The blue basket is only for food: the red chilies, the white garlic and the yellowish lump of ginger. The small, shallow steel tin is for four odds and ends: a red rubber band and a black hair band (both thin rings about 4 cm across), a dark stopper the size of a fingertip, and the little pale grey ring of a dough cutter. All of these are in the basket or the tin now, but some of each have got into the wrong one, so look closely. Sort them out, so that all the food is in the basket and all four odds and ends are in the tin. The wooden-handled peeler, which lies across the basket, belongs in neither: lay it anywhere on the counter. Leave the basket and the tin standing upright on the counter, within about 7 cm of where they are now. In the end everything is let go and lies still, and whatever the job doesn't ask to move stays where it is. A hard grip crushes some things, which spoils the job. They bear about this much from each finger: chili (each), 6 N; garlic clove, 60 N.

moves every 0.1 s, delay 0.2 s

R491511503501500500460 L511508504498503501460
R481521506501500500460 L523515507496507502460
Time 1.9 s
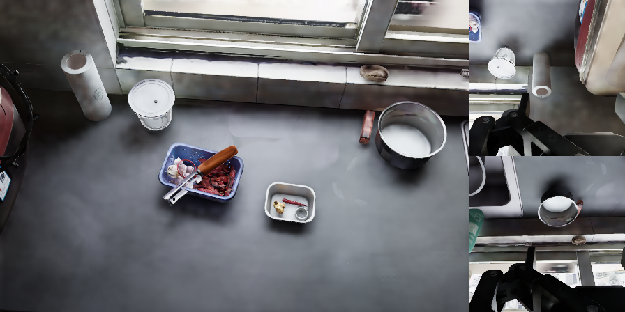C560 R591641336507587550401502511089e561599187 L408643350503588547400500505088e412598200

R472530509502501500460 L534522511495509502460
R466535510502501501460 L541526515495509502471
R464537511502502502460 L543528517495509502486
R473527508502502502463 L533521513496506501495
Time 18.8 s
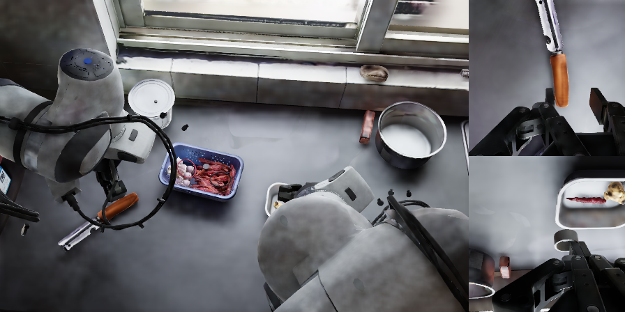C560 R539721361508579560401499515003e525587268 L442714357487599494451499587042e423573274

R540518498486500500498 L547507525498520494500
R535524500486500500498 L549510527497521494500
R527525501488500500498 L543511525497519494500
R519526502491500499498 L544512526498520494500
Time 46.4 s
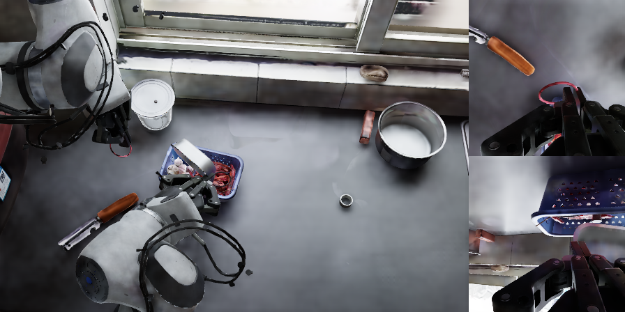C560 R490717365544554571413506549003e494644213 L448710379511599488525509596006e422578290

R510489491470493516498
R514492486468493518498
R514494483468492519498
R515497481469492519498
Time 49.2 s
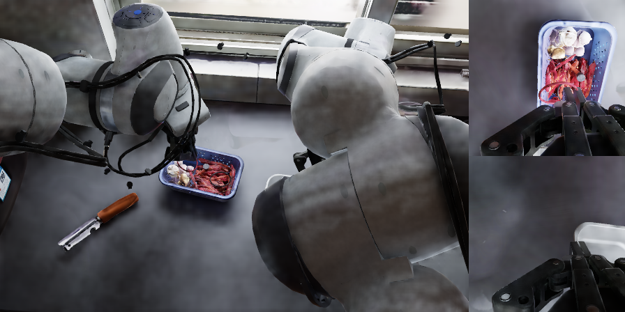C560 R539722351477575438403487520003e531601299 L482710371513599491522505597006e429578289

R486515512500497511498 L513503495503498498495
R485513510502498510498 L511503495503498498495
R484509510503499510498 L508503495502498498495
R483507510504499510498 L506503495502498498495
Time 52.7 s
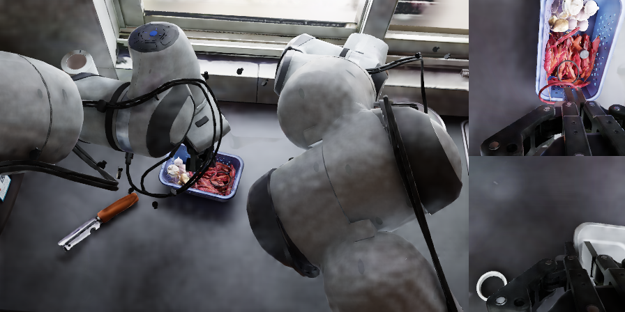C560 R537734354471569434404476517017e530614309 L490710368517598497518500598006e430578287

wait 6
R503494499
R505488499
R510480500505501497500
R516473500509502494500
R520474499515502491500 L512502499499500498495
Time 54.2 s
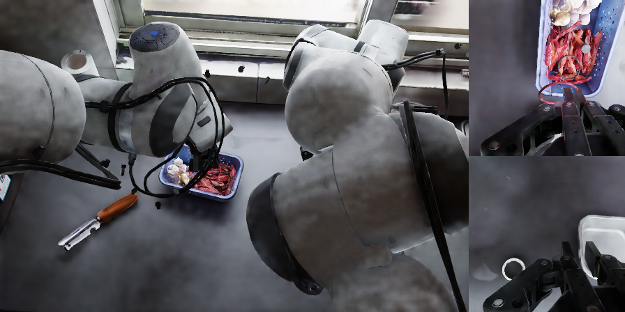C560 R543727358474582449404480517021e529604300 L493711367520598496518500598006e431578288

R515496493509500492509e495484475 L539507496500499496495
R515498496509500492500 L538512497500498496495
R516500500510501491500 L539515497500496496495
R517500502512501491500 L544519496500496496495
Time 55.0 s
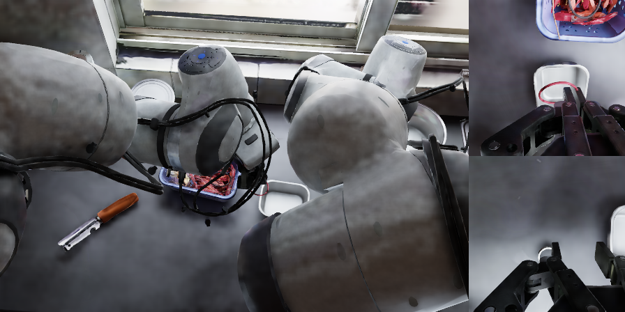C560 R553726357487595473402491515042e527593285 L516717361528596493521501598006e437583296

R510504504517503492500 L520537500500496498495
R510507505519503491500 L517535501500496499495
R508512504515502493500 L512526502501497499495
R506515502510501496500 L509517503501497500495
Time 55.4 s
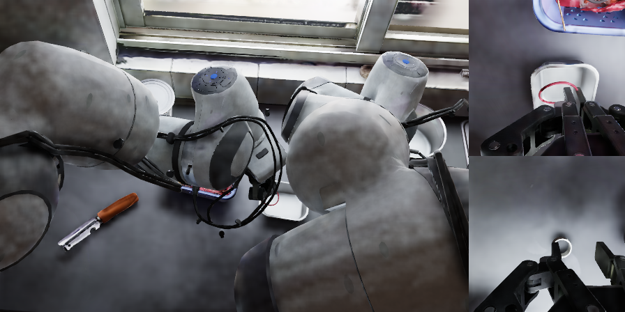C560 R557728359495599488401497516042e526591279 L521727360530595493520501598006e441588303

R505514504506500498500 L506510504502497500495
R504510507504499499500 L504505504502498500495
R504509508502498499500 L503503503502498501495
R503509509 L503503502
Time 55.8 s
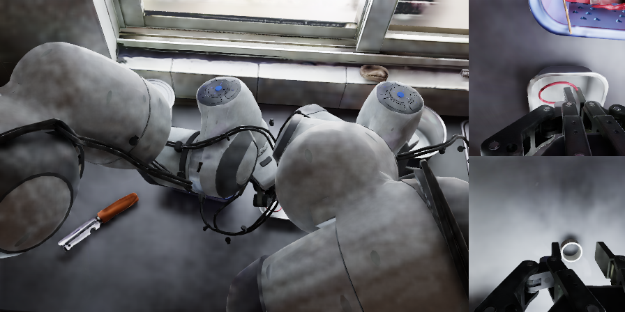C560 R559733357499600499402500519042e525590277 L523734360531595492519502598005e443592308

R502510509 L503504502502498501495
R502511510 L502505503502498501495
R502509510 L502505503502498501495
R502509511501498498500 L502505503502498501495
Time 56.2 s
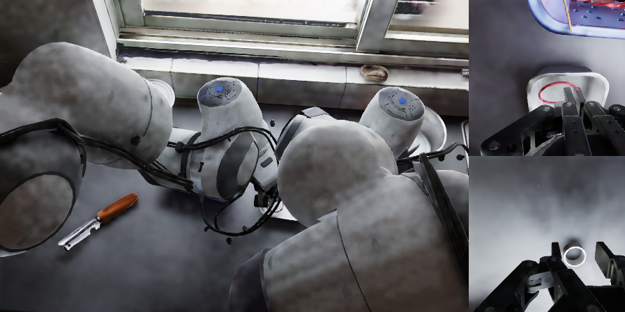C560 R559735357498600499402499519042e526591279 L523734360531595492519502598005e443593308

R503509511501498497500 L502504503503498501495
R503508512501498497500 L502503503503498501495
R503506512501498497500 L501502503503498501495
R503505513501498497500 L501502503
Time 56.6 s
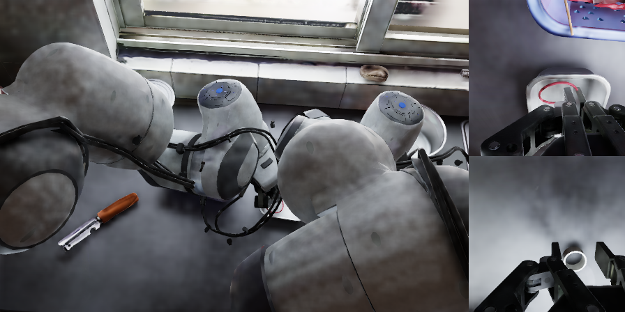C560 R558736357498600499402498519042e526591280 L524735360531595492519502598005e444593309

R503504513502498498500 L501501503
R503504513502498498500 L500502501
R503503513501498498500e485513505
R503503511501498497500e485513504
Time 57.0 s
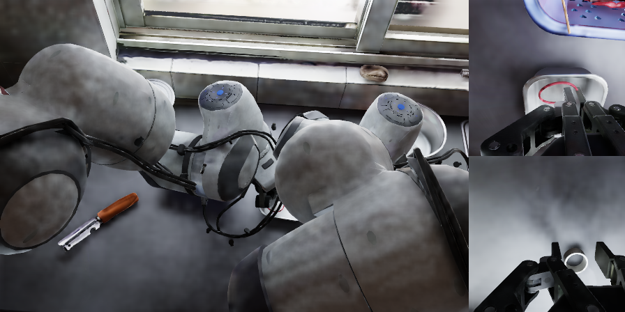C560 R559737357498600499402498519042e525592280 L524735361531595494518501598005e444594309

R502503508 L498500500
R500503504 L497500500
R498501500 L498500499
R498499499 L498499499
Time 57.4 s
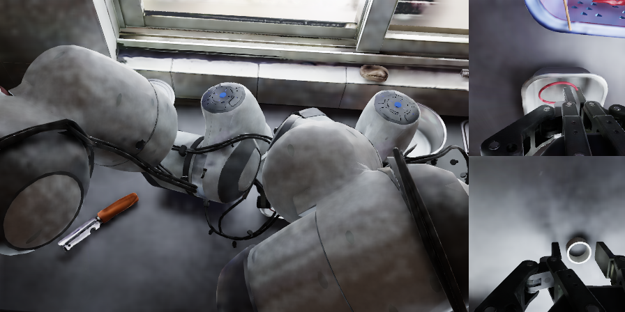C560 R560738360501600501402501517042e522594281 L524736361530595495517500599005e445594309

R497498498 L499499499
R497497498
R498497498
R498497498
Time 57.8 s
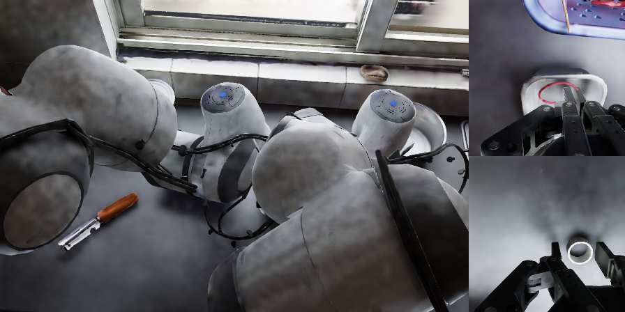C560 R560739360502600500401502517042e521596282 L524736361530595495517500598005e445594309

R499497498
R499498498
R499499497
R499499497
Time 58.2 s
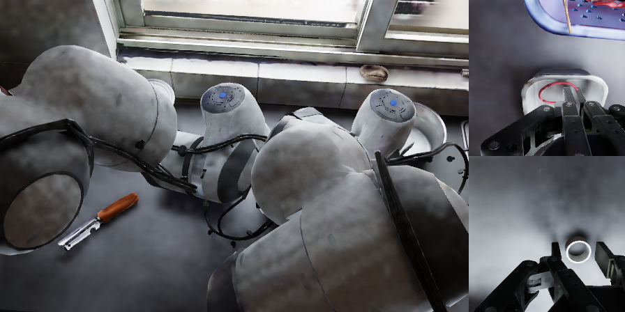C560 R560738360501600500401501517042e521596281 L524736361530595495517500598005e445594309

R499499497
R499499497500501501460 L499499499500500500514
R499499497500501501460 L499499499500500500509
R499499498500500501460 L499499499500500500509
R500499499500500501474
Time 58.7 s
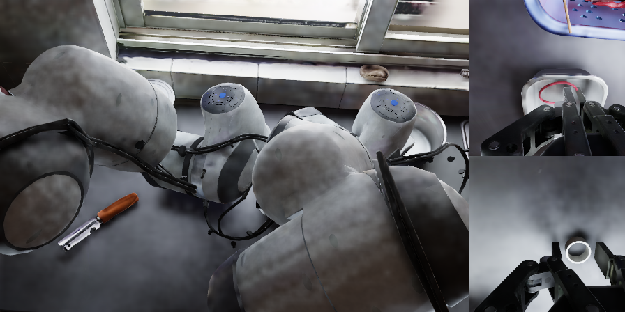C560 R559738360501600500401501517034e521596281 L524736361530595495517500598011e445594309

R500500500500500500475
R501500501500500500475
hold
hold
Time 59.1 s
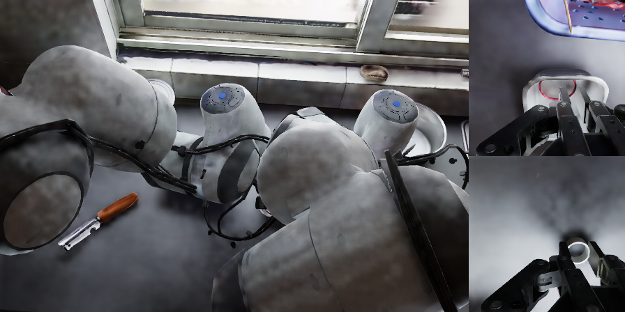C560 R559738359500600500402500518026e522595281 L524736361530595495517500598014e445594309

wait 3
R501495501500500503490
R501489501501500506490
R499479501502500514490 L499489500
R497470499503500520490 L498478500
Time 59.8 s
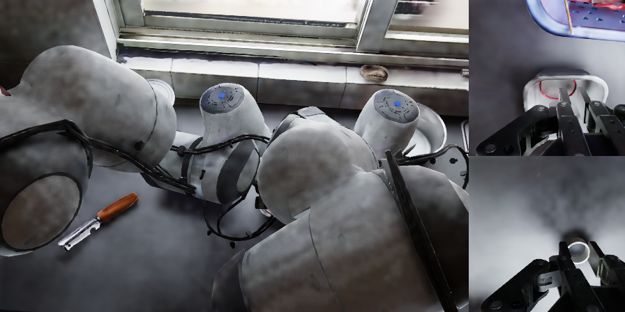C560 R559737360500600500402500518026e523594281 L524735361530595495517500598014e444593308

R495469498503500521490 L490466502499499500500
R493470498503501520490 L483458503498498501500
R491476497502501517490 L479459503498497501500
R491485497501500511490 L475465504497490503500
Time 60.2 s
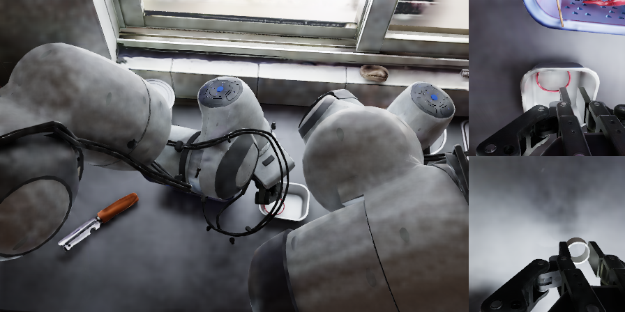C560 R561730360487599503402486517026e531588280 L523730362531595496517499599014e442591306

R493493497500499506490 L473473504497483505500
R495498497 L470482505496478507510
R497501498 L467487509496476508510
R493501498 L465492512496475508509
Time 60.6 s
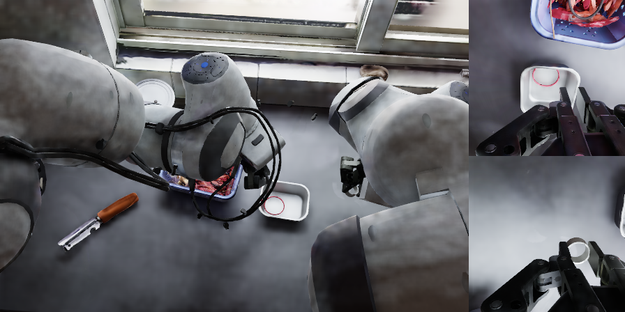C560 R559725360475597506405474518026e540583278 L515720365528596498505501600015e438585299

R488501497 L464494513496475508500
R476501497 L464497514496475508500
R465501496 L464499514497476508500
R455501495 L468502513497477508500
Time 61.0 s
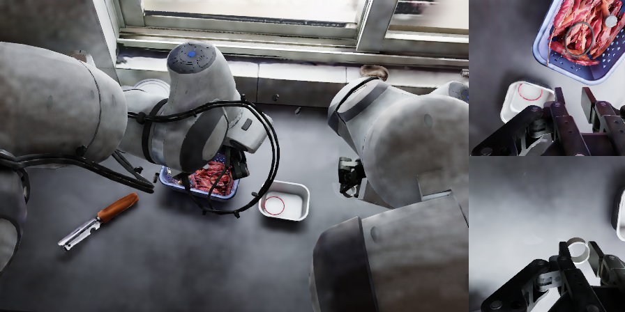C560 R558725360474596506405473517026e540583277 L504717369520598501477504597024e436582295

R451501496e484501486 L471504511497477508500
R460501497500503499490e485502488 L480503507497483506500
R462502498501503498490 L484504506497484505500
R467503499501504498490 L487505506497484505500
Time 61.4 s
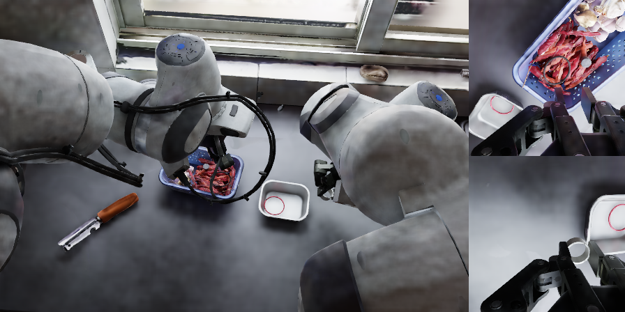C560 R545725358473596503405473514026e538582275 L493718373512599502453504588024e436582294

R470504500501504497490 L488505507497485506500
R473505501500504497490 L492506506498486506500
R477504502500504497490 L496507507498488505500
R481504504501504497490 L500507507498490504500
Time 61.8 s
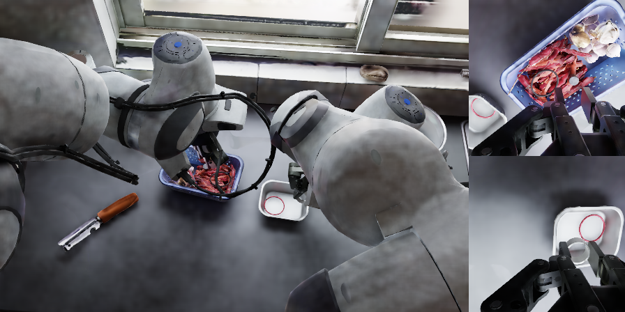C560 R534725357472596503405472514026e535583272 L487720374507600502438503579024e436582294

R484503506501504497490 L501508508498492503500
R486503507501504497490 L502508509498494503500
R489502508501504497490 L503508509498496503500
R490502509502504497490 L504508509498496503500
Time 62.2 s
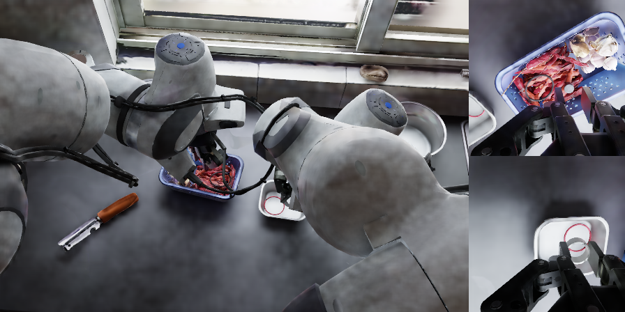C560 R528726355472596502405472514026e534583270 L486720374504600502429502571024e436582294

R490503509502504497490 L505508510499496503500
R489503508502504497490 L505508510499496503500
R490503508501503497490 L505508510499497503500
R493503509501503497490 L505507509498498502500
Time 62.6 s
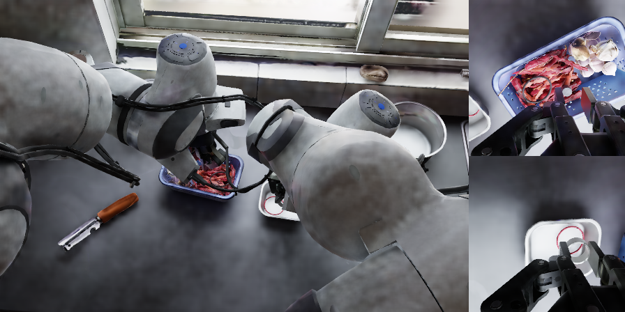C560 R525726355472596503405472514026e533583270 L485721374502600501426501567024e437582295

R495503509501504497490 L505506509
R497503509501504497490 L505505509
R498503509501504497490 L505505509
R498503509501504496490 L506505508
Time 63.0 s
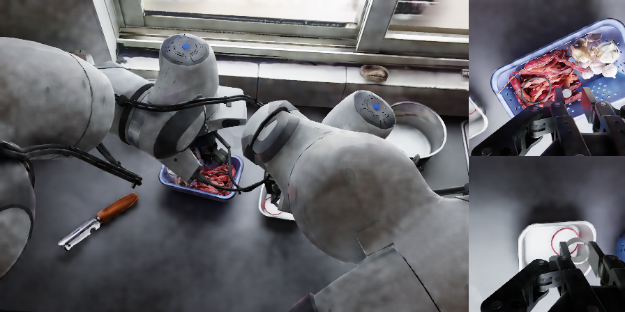C560 R524726355472596503405472514026e533583270 L485722374501600501424501565024e437583295

R498503509501504496490 L505504506
R498503508501503496490 L503503503
R499504506501501497490
R501503503
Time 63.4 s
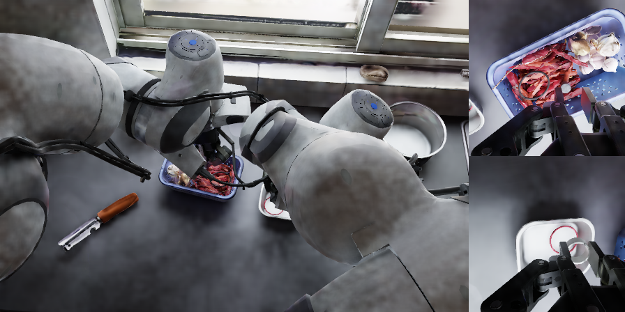C560 R523726356473596504405472516026e532583270 L486723376500600500424500565024e439584297

R502502502 L499497498
L499497498
R500498500 L500497498
R499497499 L500497498
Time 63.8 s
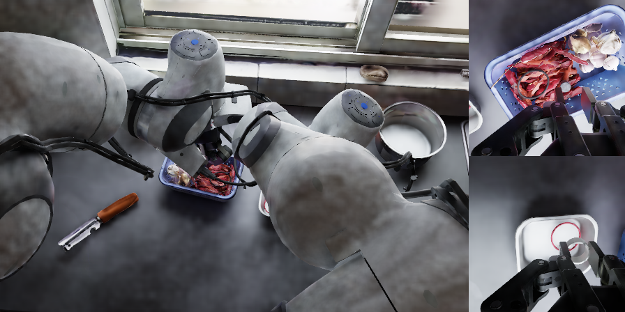C560 R523727357476597504405475517026e529585270 L486724377500600499424500565024e439585298

R499497499 L500497498
R499497499 L500497498
R499497499 L500497498
R499497499 L500497498
R499497499 L499498498
R499498499 L499499498
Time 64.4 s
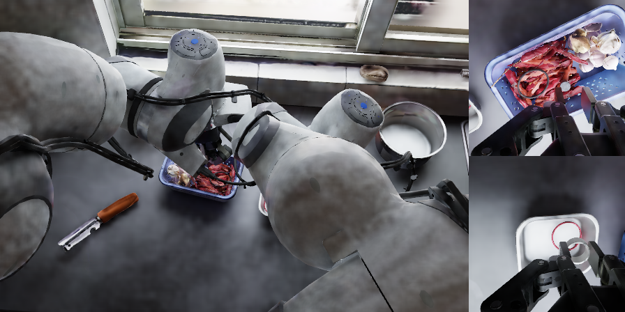C560 R523728358476597505404476517026e528585270 L486723377500600500424500565024e439585298

R499498498 L499500498
R499499498 L499501498
R500499498 L499501498
R501500498 L499501498
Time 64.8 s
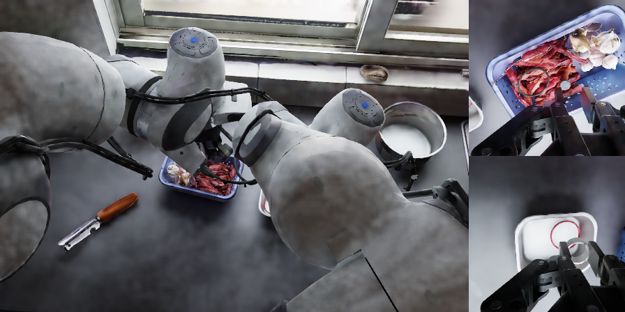C560 R523727358475597505405475517026e529585270 L486723377500600499424500565024e439584298

R502501498
R502502497
R502502497
R502501498
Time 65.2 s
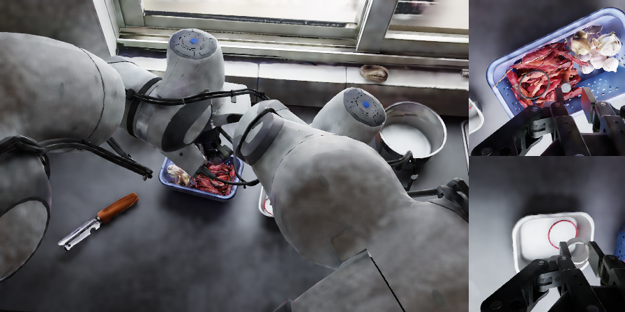C560 R523726358474597505405474517026e530585270 L486723376500600499424500565024e439584297

hold
hold
hold
R500506500 L501506499
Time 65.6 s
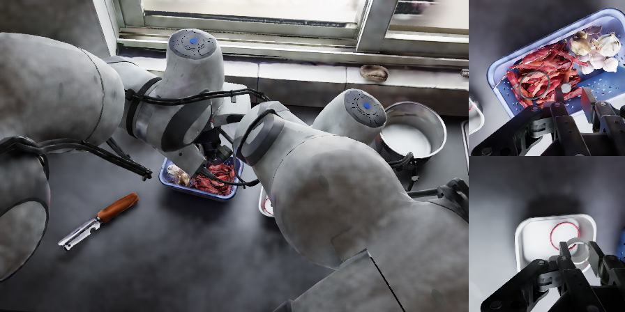C560 R523727357475597505405474517026e530585270 L486723376500600499424501565024e439584297

R500512499 L501510498
R500512500 L501510498
R500515501 L502512499
R501516502 L503513501
R501517503 L503514502
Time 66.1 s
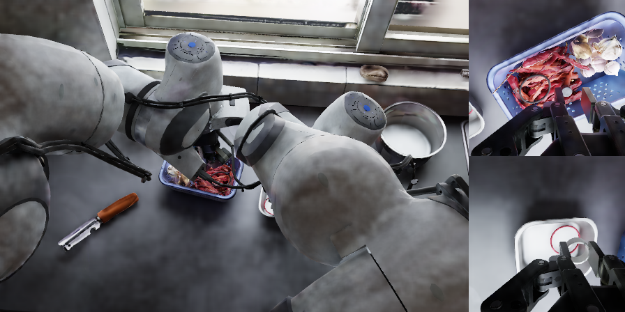C560 R523728356474596504405473517026e530585270 L485724375500600499424501565024e439584297

R502516504 L504513503
R503516505 L504514503
R503517506 L504514504
R502516507 L504514504
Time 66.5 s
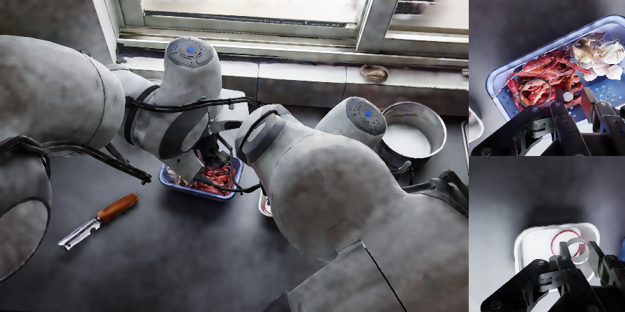C560 R522730356472596504405472517026e529586272 L485725374500600499424501565024e439584298

R502515507 L504513504
R502514508 L504513504
R501512509 L504511504
R501511510 L504510504
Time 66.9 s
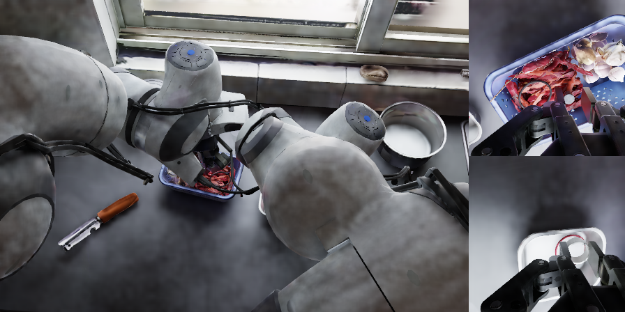C560 R523733355473596503405473517026e528587272 L485727374500600499424501565024e440585299

R500510510 L504509504
R500509510 L504509504
R500509510 L504508504
R500508510 L504505504
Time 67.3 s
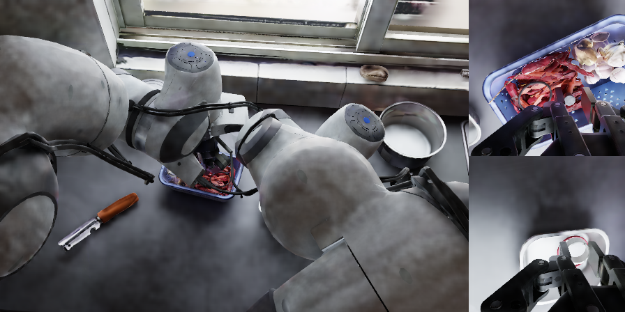C560 R523733355473596503405473517026e527587273 L485728374500600499424501565024e440586299

R501508508 L504502504
R502507505 L503500504
R502505502 L502499503
R501502500
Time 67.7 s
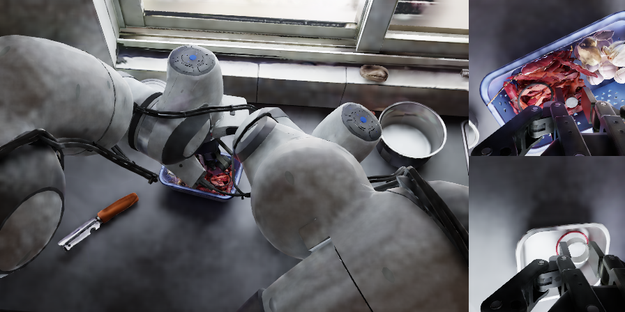C560 R523735357474596505405474517026e525589273 L486730375501600499424501565024e441587301

hold
R499498498 L498499498
R499498498 L498499498
R499498498 L498499498
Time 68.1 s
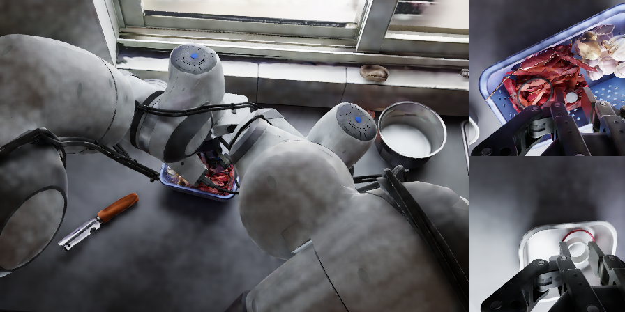C560 R523736358476597505404475516026e522591274 L487730376501600500424501565024e441587301

R499498498 L498499498
R499498498 L498499498
R499498498
R499498498
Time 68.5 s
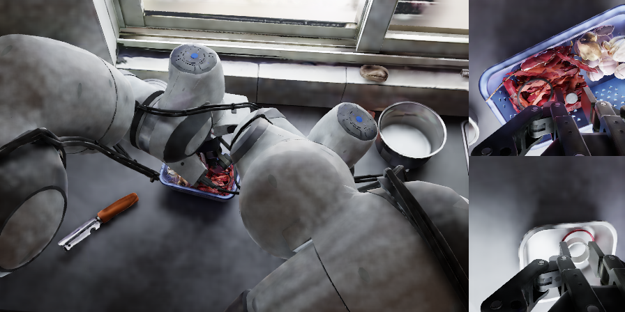C560 R523736358475597505405475517026e522591274 L487730376501600499424501565024e441587301

R499498498
R500498498500500501514 L499499500501500501476
R500498498500500501507 L499499500501500501476
R500498499500500501507 L499499500501500501478
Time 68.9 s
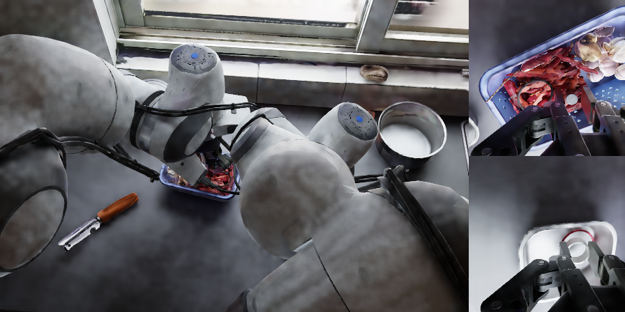C560 R523736357475597504405475517026e522591274 L486730375500600499424501565023e441587301

R500498499 L499499500501500500488
R499499499 L500499500501500500488
R500499498 L500499500501500500488
hold
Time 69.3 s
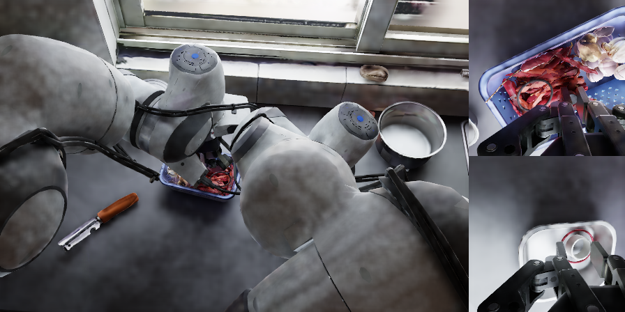C560 R523736358475597504405474517032e523591274 L486730375500600499424501565012e441587301

hold
hold
hold
hold
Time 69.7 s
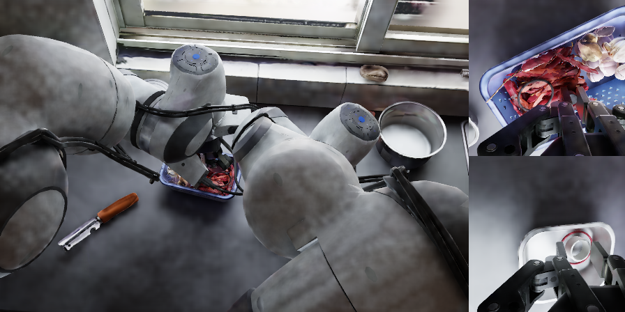C560 R523736357474597504405474517032e523590274 L487730375500600500424500565012e441587301

R501488501
R502477501 L498500499
R505463499 L498493498
R507455495 L499487498
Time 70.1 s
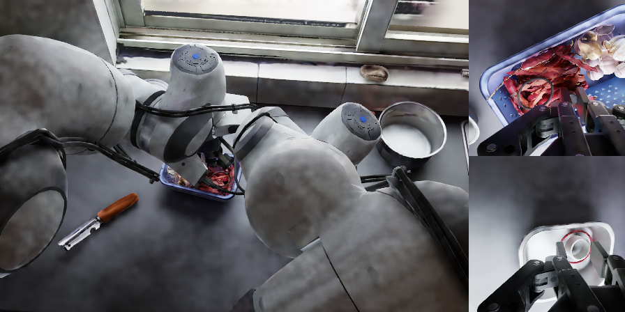C560 R523734357474596505405473517032e525589273 L487730376500600500424500565012e441587301

R507451492 L500481499
R504464492e542474479 L499484498
R511470490e545477482 L507482494
R522473490 L515480490498501501490
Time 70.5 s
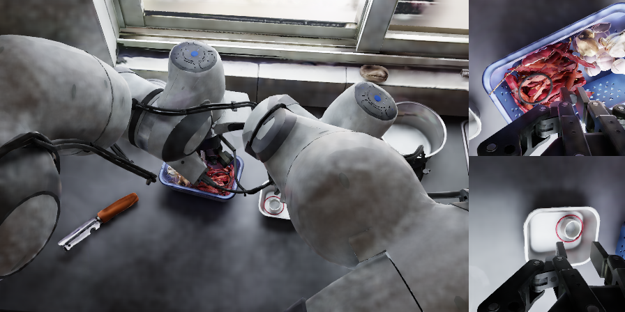C560 R526722358474596505405473515032e533582268 L487727376501600501424500565012e440586299

R530471491499502496500 L522478487498502501490
R523477493500502496500 L520481489
R526481493499501495540 L526487488498503501490
R533483493499500493540 L532494488498503501490
